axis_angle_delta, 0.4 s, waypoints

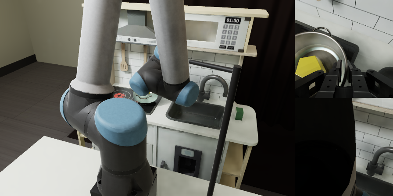R 472 63 53, 52 25 -81, 43 -90 0, 8. Camera -379 -203 520, 82 30 -49, 35 -94 1

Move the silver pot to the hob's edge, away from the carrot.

position: -1.8 -2.7 0.4; rotation: 0.03 -0.08 1.00 5.4; gripper: 0.0
